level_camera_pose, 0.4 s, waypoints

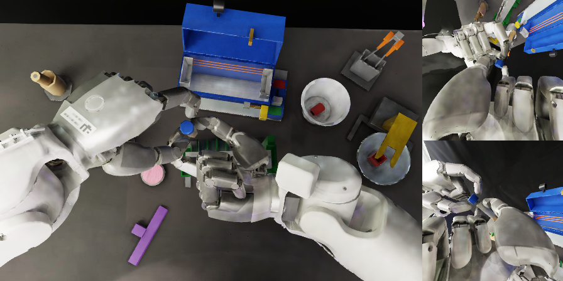R -36 536 108, -58 -40 71, 79 -6 61, 11, tips -48 -78 195, -46 -94 195, -29 -70 100, -9 -76 95, 9 -85 85. L -36 510 102, 58 81 4, 21 -20 96, 26, tips -46 79 194, -43 112 193, -23 78 97, -4 79 91, 17 85 83. Camera 866, -1 99 16, 100 1 0
R491634277442460571579494561011t500500500i500500500m500500500r500500500l500500500 L491627275558581504521480596026t500500500i500500500m500500500r500500500l500500500

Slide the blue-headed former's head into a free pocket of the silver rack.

R491634277442460571579494561000 L491626275558581504522480595030
